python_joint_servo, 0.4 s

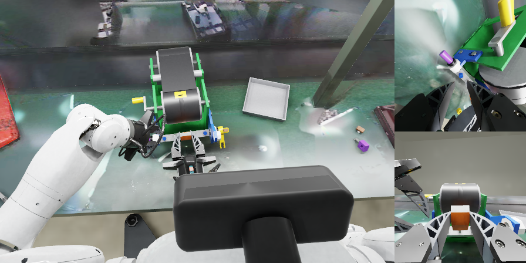R joints -78 -77 13 -83 15 -14 -68, 409 60 151, 100 9 1, 9 -100 1, 31. L joints 77 -42 -62 -110 -144 4 64, 418 150 143, 36 -39 -85, 70 -49 52, 35. Camera 11 48 872, 50 -3 -87, -5 -100 0
right.servo_j([-1.358, -1.346, 0.231, -1.454, 0.262, -0.242, -1.184])
right.gripper.move(0.031)
left.servo_j([1.339, -0.736, -1.078, -1.925, -2.520, 0.078, 1.115])
left.gripper.move(0.035)

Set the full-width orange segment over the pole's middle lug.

right.servo_j([-1.352, -1.360, 0.233, -1.413, 0.268, -0.269, -1.171])
right.gripper.move(0.000)
left.gripper.move(0.036)
